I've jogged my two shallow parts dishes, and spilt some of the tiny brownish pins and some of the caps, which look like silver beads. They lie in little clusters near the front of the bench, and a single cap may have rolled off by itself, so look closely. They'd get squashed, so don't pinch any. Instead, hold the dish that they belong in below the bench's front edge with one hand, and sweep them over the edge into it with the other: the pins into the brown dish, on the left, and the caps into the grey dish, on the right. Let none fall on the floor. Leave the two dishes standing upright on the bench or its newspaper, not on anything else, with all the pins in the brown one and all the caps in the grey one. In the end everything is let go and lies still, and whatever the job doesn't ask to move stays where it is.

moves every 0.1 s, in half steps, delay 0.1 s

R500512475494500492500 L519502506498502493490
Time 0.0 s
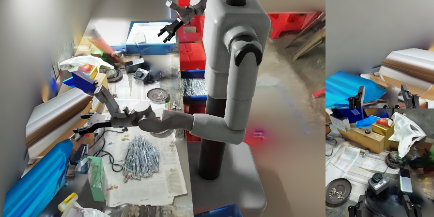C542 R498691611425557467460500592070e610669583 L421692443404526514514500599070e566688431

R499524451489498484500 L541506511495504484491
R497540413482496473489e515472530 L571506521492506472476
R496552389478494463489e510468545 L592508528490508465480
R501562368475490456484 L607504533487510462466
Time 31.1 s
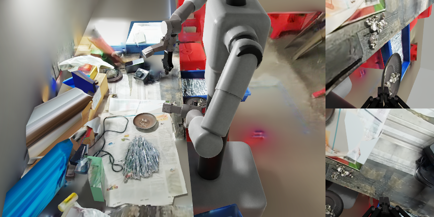C542 R506721567493600496458501591000e556633630 L543746526516557581512418556002e538668402

R502516448500514500500 L504584499e522534530
R508526416497518497500 L503582499497498501498
R509530408499522496500 L500578500
R509532402499522496500 L487550500497488501498
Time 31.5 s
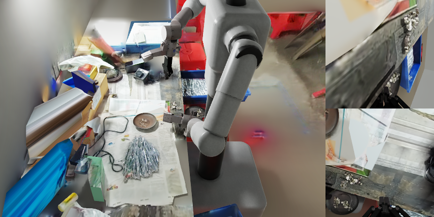C542 R506724556493600498470500595000e549642625 L543762525514558580514419557002e542673407

R508530399499520496500 L473526498497476501498
R503524419501516498500e389492453 L467508498500472500498
R493516445504510501500 L468504496501472498498
R492508474504504501500 L480502496501484498498
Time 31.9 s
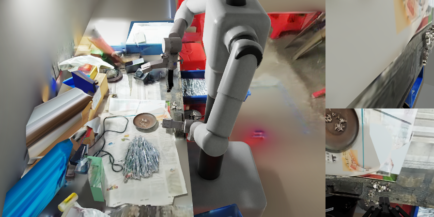C542 R508729538496600497485502599000e535650615 L537767525501559581505419559002e545676409

R495504496e474488489
R496502507 Le511504499
R498502508 Le511504499
R498502506
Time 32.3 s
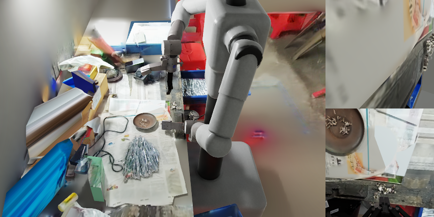C542 R508730535495600498486501599000e529650613 L536767525498559581502419559002e547676409

R498502506
R498502506
hold
hold
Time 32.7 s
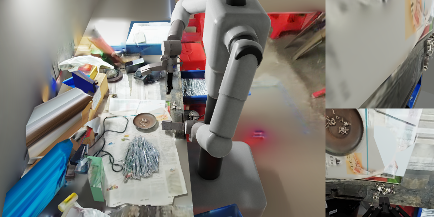C542 R508730536495600499486501599000e529649613 L536767525498559581502419559002e547677409

hold
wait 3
R500528500501510498500
R500554500501520496500
R506582500500528494500
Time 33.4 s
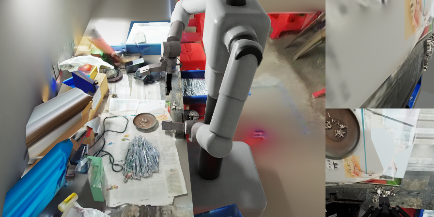C542 R507733536495600499491500600000e529650612 L536767525498559581502419559002e548677409

R507594498500534494500
R510584501501528492500e497526478
R511568499501522492500e494518481
R504538501501512496500
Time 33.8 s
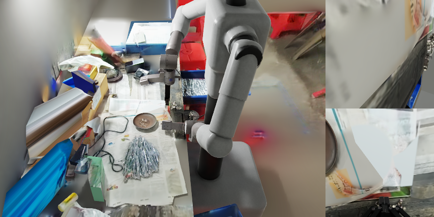C542 R507750536499600500512501599000e529656608 L536767525498559581502419559002e548677409

R505518497
R505506497
R503504497
R504504499
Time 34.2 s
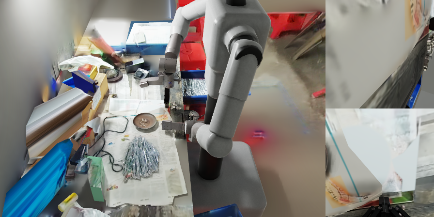C542 R507753536500600500516500599000e529657607 L536767525498559581502419559002e548677409

R504504499
R504504499
R504504499
R504504499
R504504499
R504504499
R504504499
R504504499
R504504499
R504504499
R507500498
R509498499
R522498497
R535500497
R553502492
R562500491e503500503
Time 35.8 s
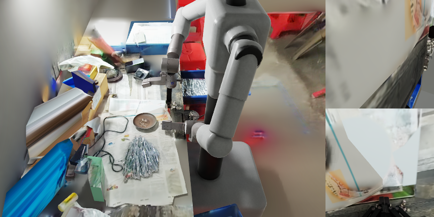C542 R512753535499600500516500599000e530657607 L536767525498559581502419559002e548677409

R562500491e499498502
R553500492
R542500493
R540500494
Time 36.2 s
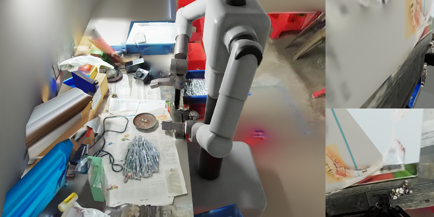C542 R521753534500600500516500599000e531658607 L536767525498559581502419559002e548677409

R535498495
R535498495e490496497
R535500495e487494496
R532498494
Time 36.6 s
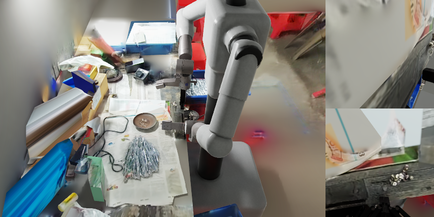C542 R528753533500600500517500599000e531658607 L536767525498559581502419559002e548677409

R516472497500496500500
R503448499
R462438513499486504500
R433440524498474506500e475436530
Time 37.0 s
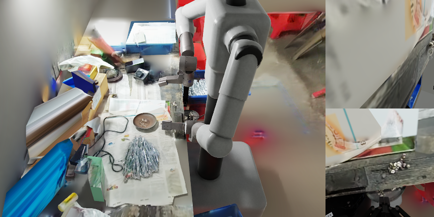C542 R530747533501600500513500599000e529655609 L536767525498559581502419559002e548677409

R410436536499470508500e477424532
R401434539499468508500
R418446532499476508500
R436458523499484508500
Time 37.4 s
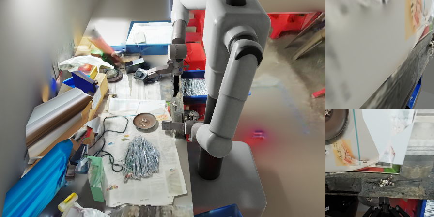C542 R515735540497600500491500600000e527643615 L536767525498559581502419559002e548677409

R472478510499492502500
R489490501
hold
hold
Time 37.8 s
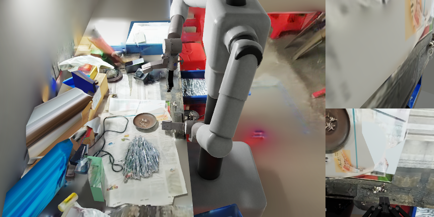C542 R509731542495600499486500599000e527639617 L536767525498559581502419559002e548677409

hold
R497524501501506498500 L499500515
R496548505501512498500 L497500528
R501576511500518494500 L496498545
R504590512501520492500 L496498549
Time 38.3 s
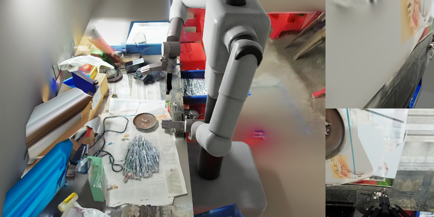C542 R508737543496600499492501600000e526641615 L536768528498559581503419559002e547678411

R504580514502518492500 L496498545
R505564510502514494500 L496498539
R505538504501508496500 L498500520
R508520502 L499498508
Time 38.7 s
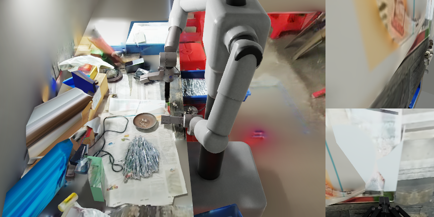C542 R507751545500600500504500600000e526646612 L535768536498559581503419559002e546680417

R520508498
R534504499
R553502498
R563502500
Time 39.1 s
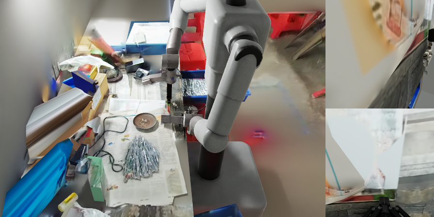C542 R511753544500600500505500600000e527647612 L535767536498559581503419559002e546680417

R563502500
R559502500
R546500500
R542500501
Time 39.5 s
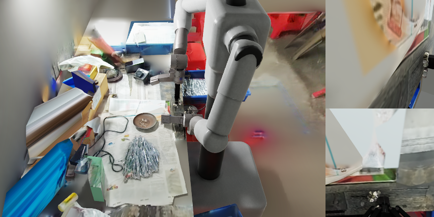C542 R521753544500600500505500600000e530648614 L535767536498559581502419559002e546680417

R536500499
R538502500
R536502499
R537502502
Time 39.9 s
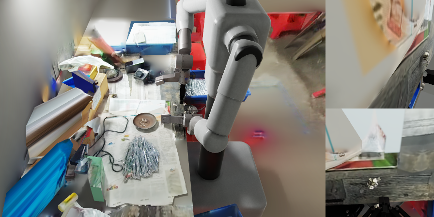C542 R527753544500600500505500600000e531649614 L535767536498559581502419559002e546680417

R521476501
R506452500
R468444489499490504500
R440446484498484506500
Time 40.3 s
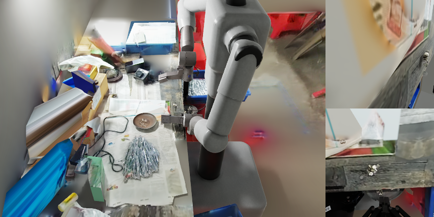C542 R530747544501600500503500600000e532647616 L535767536498559581502419559002e546680417

R418444479498482508500
R411440477499480510500
R425450479499484508500
R444464484498488506500
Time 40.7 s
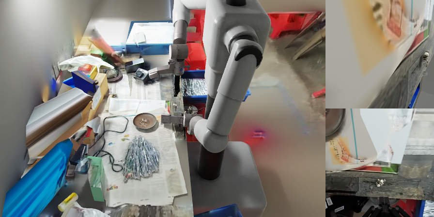C542 R516737540497600499490500599000e527643615 L535767536498559581502419559002e546680417

R471484493501494504500
R488494498e489490496
Re492492498
hold
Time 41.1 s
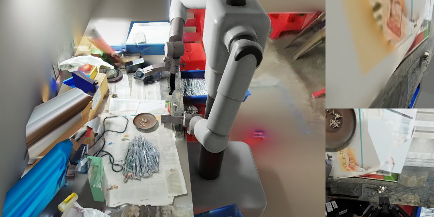C542 R511733539495600499486500599000e524641614 L535767536498559581502419559002e546680417

hold
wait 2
R502524501499504497500 L502500486
R501546503499510496500 L505500472
R503568509502514494500 L504502476
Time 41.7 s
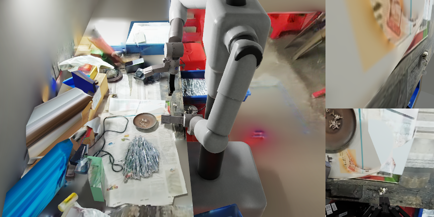C542 R510736539495600499488501599000e524641613 L535767535498559581502419559002e546680417

R503580509502516492500 L503502490
R503572509502514492500
R501558509502510494500
R503534505
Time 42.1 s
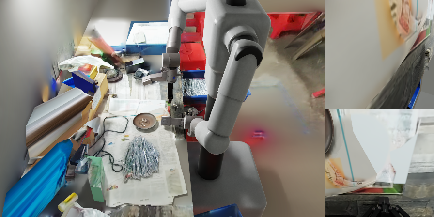C542 R510750540500600500498500600000e524647610 L535767533497559581502419559002e547679415

R505516504
R515506501
R527502502
R544500502
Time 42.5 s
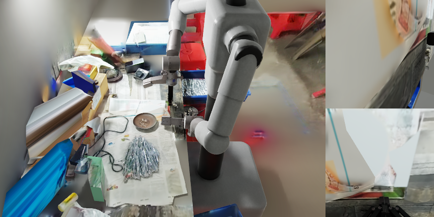C542 R512753540500600500500500600000e524648609 L535767533498559581502419559002e547679415

R554500503
R552502502
R545502504
R536500506
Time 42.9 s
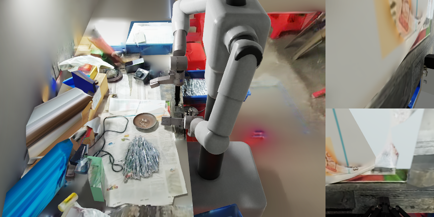C542 R521753540500600500500500600000e526649611 L535767533498559581502419559002e547679415

R532500504
R530500504
R530500504
R531500502
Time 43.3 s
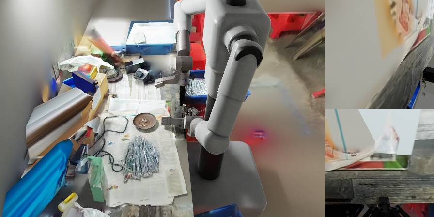C542 R527753540500600500500500600000e528650611 L535767533498559581502419559002e547679415

R531500502
R515470507500496500500e496480511
R499438510499494502500e495460522
R456414525499478508500
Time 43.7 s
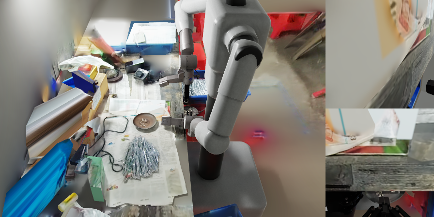C542 R531749541501600500498500600000e529648613 L535767533498559581502419559002e547679415

R433408537499464510500
R431422536500470513500
R443436527499478510500
R468466515498488506500
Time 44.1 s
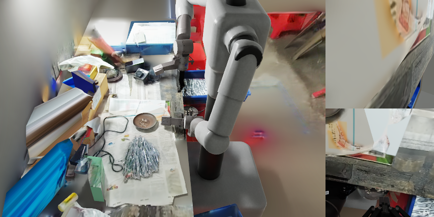C542 R522734547496600499477500597000e531636620 L535767533498559581502419559002e547679415

R484488505
hold
hold
hold
R485486520499494502500 L519500500500512500498
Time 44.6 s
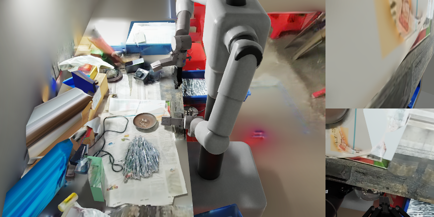C542 R519731548494600498474501597000e534632623 L535767533498559581502419559002e546679415

R469476543499490502500 L535500501500524500498
R449464572501486504500 L535496501499528502498
R436454586501480504500 L528490503499528502498
R441460577503486505500 L514456502500516500498
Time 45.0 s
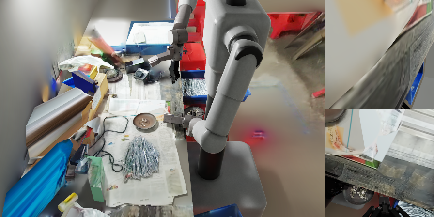C542 R514726557495600496463502593000e541626627 L543767533511559580511419558002e544678414

R451468560502494507500 L499428504503504499498
R475484530 L495408503
R487494513 L493404502503500497498e508482463
L483412507503498497498e507486473
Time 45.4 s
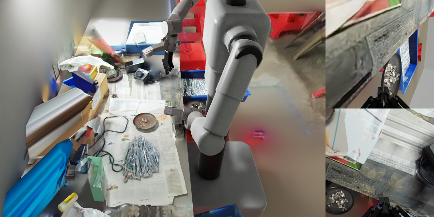C542 R506721567492600496458500591000e550622631 L545753533516559579513419557002e542675410

L474426508503496497498
L444460517503492499498
L408486524502488501498
L381502530501486503498
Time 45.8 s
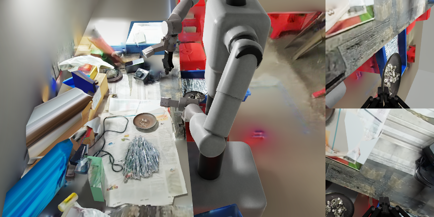C542 R506721567492600496458500591000e550622631 L538742535515556581509417556002e541673408

L369502535501486503498
L364500537501484503498e475514551
L362500537503484503498e477514556
L375500535504484501498
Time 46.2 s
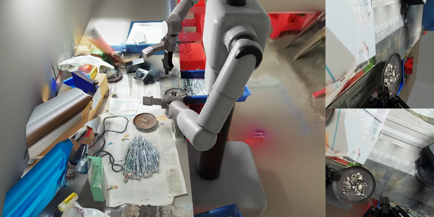C542 R506721567492600496458500591000e550622631 L513742542507556583504417555002e535675416

L387500530503486499498
L422516521502490501498
L450534511499494502498
L480540504
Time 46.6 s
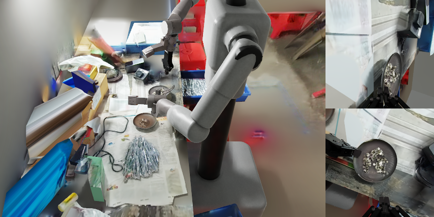C542 R506721567492600496458500591000e550622631 L495745547500554584500416554002e530676425

L491528501
L496512501500500500514
L497506497500500500507
L497500497500500500511
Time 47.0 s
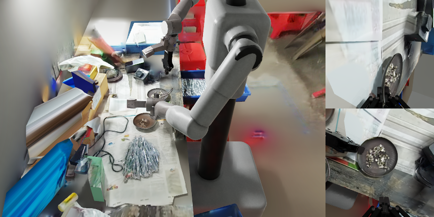C542 R506721567492600496458500591000e550622631 L494749548500554584500416554007e530677429

L499498497500500500505
L497498495498500499505
L497500491
L495498482e511502487
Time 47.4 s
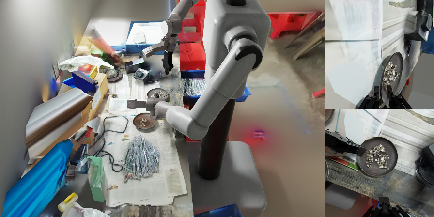C542 R506721567492600496458500591000e550622631 L494749547500554584500416554015e530677428

L494496475e511502480
L495498484
L496500492
hold
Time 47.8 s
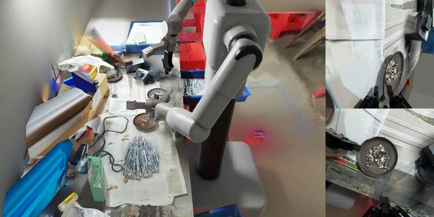C542 R506721567492600496458500591000e550622631 L494748544500554584500416554015e531677425

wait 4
R500500500500500500517 L500480487
R500500500500500500517 L499460477
R500500500500500500531 L498434455495500503517
R500500500500500500521 L499420439487500502517
